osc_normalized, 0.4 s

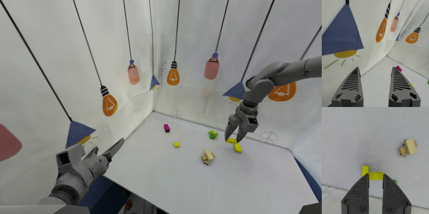R 322 -393 72, 0 0 -100, 25 97 0, 52. L 213 256 171, 93 -1 -38, 11 -95 30, 119. Base. Camera -117 24 588, 84 0 -55, -1 -100 -1

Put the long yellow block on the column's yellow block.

[-0.036, -0.225, -0.019, 0.001, -0.010, -0.002, 0.32, 0.000, 0.000, 0.000, 0.000, 0.000, 0.000, -0.99, 0.000, 0.000, 0.000]
